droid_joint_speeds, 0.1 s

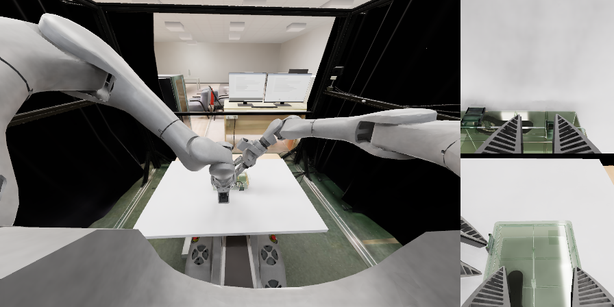R joints -2 -38 -100 -77 49 -15 52, 308 25 66, -1 65 -76, 100 3 1, 81. L joints -29 23 138 -135 23 34 -57, 210 58 49, 50 2 -87, -6 100 0, 38. Base. Camera -238 27 548, 84 0 -55, 0 -100 0

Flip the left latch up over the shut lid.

[0.00, -0.03, 0.00, -0.03, 0.00, 0.00, -0.01, 0.33, 0.08, -0.15, -0.07, -0.05, 0.01, 0.22, -0.12, 0.67, 0.000, 0.000, 0.00]
